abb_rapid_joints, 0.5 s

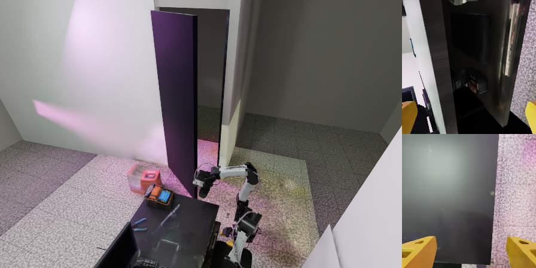R joints 13 79 66 -57 4 9, 301 -170 296, 35 3 -93, 6 -100 0, 57. L joints -108 117 44 -46 -54 -33, 73 13 122, 86 2 -50, -50 2 -86, 93. Camera -4 747 1519, 26 -77 -58, -95 -32 0
T_ROB_R: MoveAbsJ [13.0,79.0,66.5,-57.0,3.7,9.0], vmax, fine, tool0;
T_ROB_R: g_MoveTo 56.9;
T_ROB_L: MoveAbsJ [-107.9,117.4,44.0,-46.0,-54.0,-33.0], vmax, fine, tool0;
T_ROB_L: g_MoveTo 93.1;

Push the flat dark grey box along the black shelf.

Stop;
